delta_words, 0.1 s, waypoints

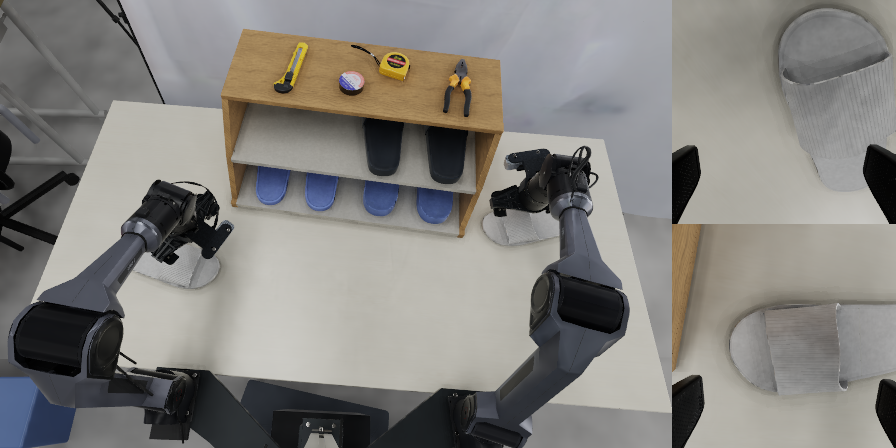R 432 766 398, 16 97 20, 98 -18 6, 99. L -291 785 332, -19 97 16, -53 3 -85, 98. Camera 893, 3 91 42, 100 -3 0

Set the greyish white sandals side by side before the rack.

R right 11 down 6 tipnear 4 ccw 2 tipright 2 open 1 L left 38 up 12 near 8 ccw 4 tipright 1 open 1
